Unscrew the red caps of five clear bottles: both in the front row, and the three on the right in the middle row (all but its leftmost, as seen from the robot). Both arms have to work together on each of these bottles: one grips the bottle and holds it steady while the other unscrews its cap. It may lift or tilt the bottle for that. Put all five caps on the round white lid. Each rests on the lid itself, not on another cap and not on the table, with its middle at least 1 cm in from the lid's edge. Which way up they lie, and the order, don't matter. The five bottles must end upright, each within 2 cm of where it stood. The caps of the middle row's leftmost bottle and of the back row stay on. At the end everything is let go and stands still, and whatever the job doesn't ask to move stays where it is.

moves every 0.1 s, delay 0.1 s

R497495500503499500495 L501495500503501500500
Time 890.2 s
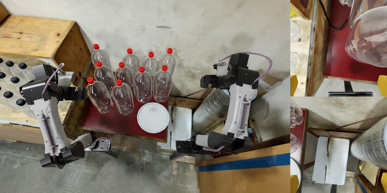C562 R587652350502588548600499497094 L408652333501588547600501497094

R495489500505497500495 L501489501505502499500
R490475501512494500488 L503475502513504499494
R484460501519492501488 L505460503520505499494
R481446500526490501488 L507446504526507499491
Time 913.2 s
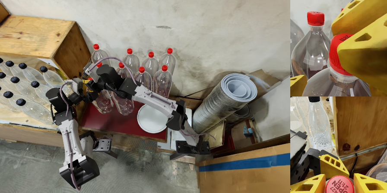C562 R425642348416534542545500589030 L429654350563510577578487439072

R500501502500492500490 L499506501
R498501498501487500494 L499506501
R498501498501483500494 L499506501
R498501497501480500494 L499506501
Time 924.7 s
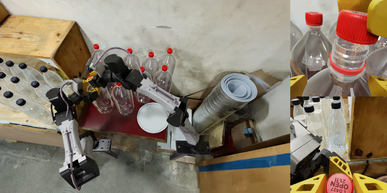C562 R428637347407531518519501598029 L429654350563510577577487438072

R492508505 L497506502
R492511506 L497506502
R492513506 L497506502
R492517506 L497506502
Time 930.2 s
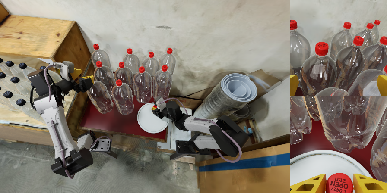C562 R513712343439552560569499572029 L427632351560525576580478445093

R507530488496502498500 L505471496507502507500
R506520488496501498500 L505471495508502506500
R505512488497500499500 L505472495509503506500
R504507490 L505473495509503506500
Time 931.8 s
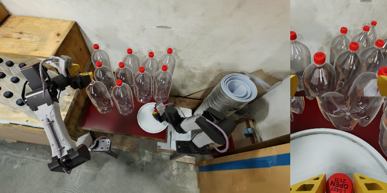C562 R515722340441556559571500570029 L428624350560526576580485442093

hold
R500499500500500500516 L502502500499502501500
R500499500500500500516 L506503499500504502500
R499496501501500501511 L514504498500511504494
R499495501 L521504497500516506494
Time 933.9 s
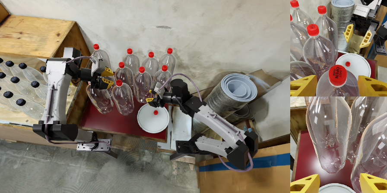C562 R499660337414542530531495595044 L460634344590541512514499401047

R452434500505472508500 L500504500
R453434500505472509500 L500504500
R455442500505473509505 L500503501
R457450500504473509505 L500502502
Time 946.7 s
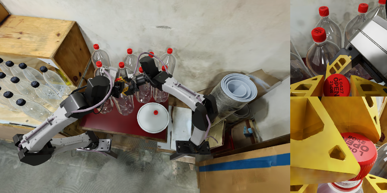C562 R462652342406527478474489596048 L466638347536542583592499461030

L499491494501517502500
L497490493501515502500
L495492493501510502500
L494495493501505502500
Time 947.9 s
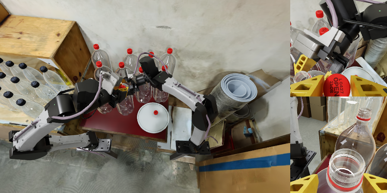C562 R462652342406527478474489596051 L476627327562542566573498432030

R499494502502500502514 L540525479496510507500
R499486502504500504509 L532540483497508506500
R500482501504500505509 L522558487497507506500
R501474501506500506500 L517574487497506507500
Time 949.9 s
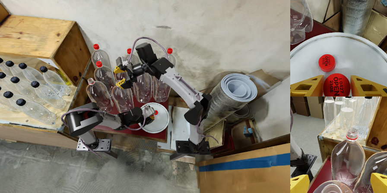C562 R460637345408533479477496597069 L512716330576552538545498411030

R507455489507497509500 L485521500499499506500
R507455490508497510500 L485518501499499506500
R508456490508497511500 L485518501499499506500
R508456490508497511500 L485518500499499506500
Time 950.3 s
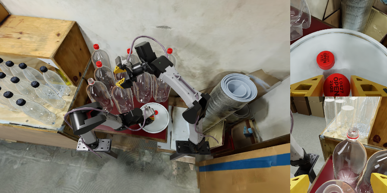C562 R460636345409535479477498597069 L512718329577552537545498411030

R508461489507497510500 L485518500499499506500
R508466489505497508500 L485517500499499506500
R508473490504498506500 L488514501499499505500
R507481493503499504500 L493508501499499503500
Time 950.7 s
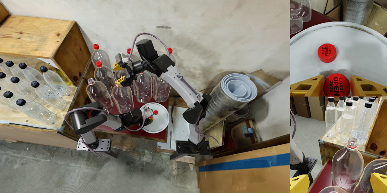C562 R460629344407530479475492597069 L509721329575555537545499411030

R504491497 L496504501
L497503500
R499504502 L498502500
R499504502
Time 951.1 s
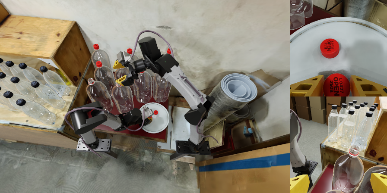C562 R462625342406527478474489596069 L508722330574556537546499411030

R499505502
R499504502
R499504502
R499505502
R499505502
R499505502
R499504502
R503505506499504499500 L500499500500500500517
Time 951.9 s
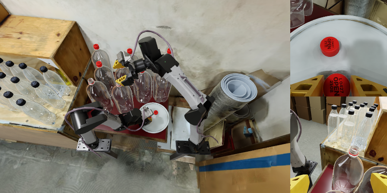C562 R462625342406527478474489596069 L508722330573557537546499411030

R506505511498508498500 L500499500500500500517
R514506514497516498500 L501495500501500499511
R522500516498522498500 L502491501502500498500
R530497517498527498500 L503482501502500496500
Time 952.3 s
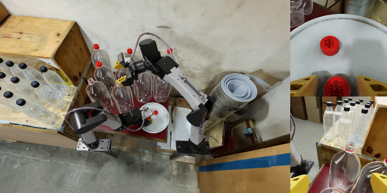C562 R463628344405528485481489598069 L507722329573557537546499411045

R532495519498529499500 L504473502503500494500
R531500522497531499500 L503458501503500495500
R531504525496531498500 L500449500501500498500
R530507526495532498500 L498432497502501497500
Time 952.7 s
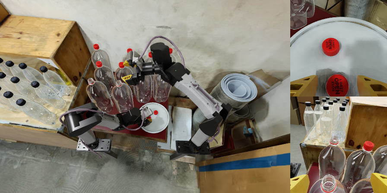C562 R472625348404527510507488599069 L505719328571560536546499411045

R530506525496532499500 L500415497504502494500
R530505524496532499500 L497407494505502491500
R531504524497532499500 L494407491505503490500
R532509524498532500496 L491409489505503490500
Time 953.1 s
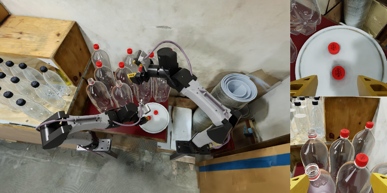C562 R480626353411529536534490593069 L500700325569563535546500411045

R532514523498532500500 L490410487505503491500
R531520520497530500500 L489409486505504491500
R530522519497529500500 L488410485504504491500
R524519515498523500500 L487410483504505491500
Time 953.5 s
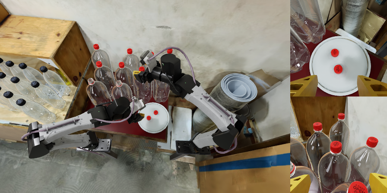C562 R489630359425529559559490580066 L493676321571561535544499410045

R518514511498518500500 L486411482504505491500
R512507506499512501500 L486413489505505491500
R508503503500507501500 L486415496505506491500
R505501501500504501500 L488421513504507491500
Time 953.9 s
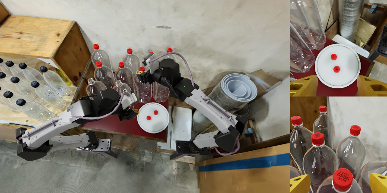C562 R494635363435530570571491570066 L487652317574558533542499409045

R503500500500503500500 L493427524504509492500
R503501499 L494443536505512492500
R503501499 L496458542505515493500
R502501499 L493474548505516493500
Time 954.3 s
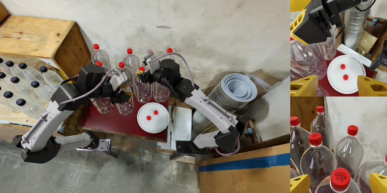C562 R494635363437530571572491568066 L481632331577553535543498410045

L493480551506518491500
L498485547507520491500
L504489542507523492500
L515494532508527493500
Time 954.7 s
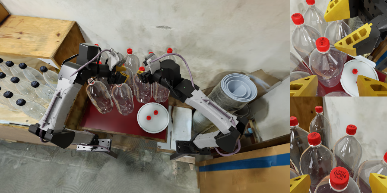C562 R495635363437530572573491567066 L477632353581551528535495407045

L522496527509529493500
L528498521508530494500
L530498520508530494500
L524496516509523493500
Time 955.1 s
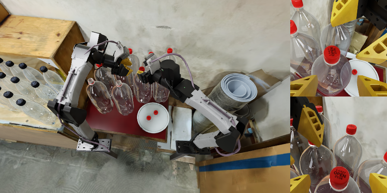C562 R495635363438530572573491567066 L482636363586550505511490401045

L520494512510518493500
L513489501509512494500
L510486498509508494500
L507488495506505495500
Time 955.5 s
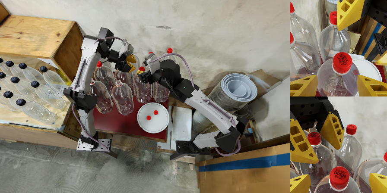C562 R495635363438530572573491567066 L486638369587548494497493400045

L506490495503504496500
L506491495503503496500
L506491496503503496500
L506494496501503497500
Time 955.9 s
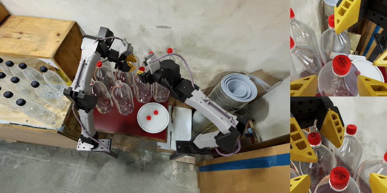C562 R495635363438530572573491567066 L486636369588547494495496400045

L504496496
L503497498
hold
L501503501
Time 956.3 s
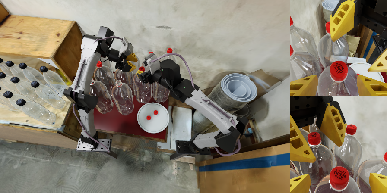C562 R495635363438530572573491567066 L487634367589544493492498400045

L500503501
hold
hold
hold
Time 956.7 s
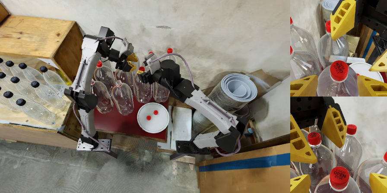C562 R495635363438530572573491567066 L488635368589544492492497400045

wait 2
R498502503502500503500
R495505507504500505500
R494510510505501506500
R494515512504501506500
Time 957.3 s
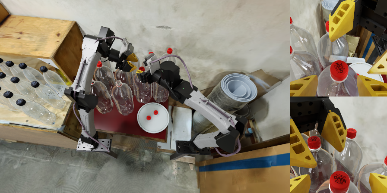C562 R494635364436524573574491567066 L488635368589544492492497400046

R495520513504502506500
R495525513503502505500
R496536511 L503503500501500502500
R496544510498501500500 L507507500501501503500
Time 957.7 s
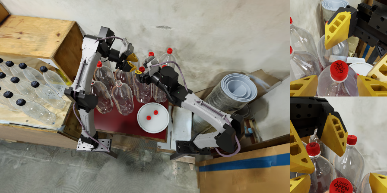C562 R492637366435511575575493566066 L488635368589545492492497400046

R497545509497501499500 L514513499501502505500
R498542508497501498500 L518517499501502507500
R498532506497501498500 L517518501501501506500
R499524506497501498500 L514518502500500505500
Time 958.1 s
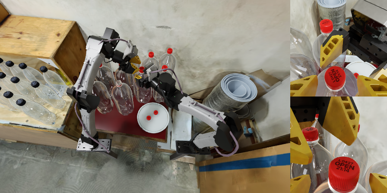C562 R491648367435510575575493566066 L492637366587548489488499401046

R499517506498501499495 L508516503498499504500
R499514507498501499495 L505513500498499503500
R499514507498501499495 L502508501
R499515506497501498495 L500506499498498502500
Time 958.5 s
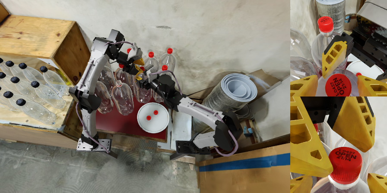C562 R491650366435510575575493566061 L496642367586550488487499401046

R498514506497500498495 L499501498
R499513506497501499495 L499500498
R499513506497501499495 L498499497
R499513506497501498495 L498498497
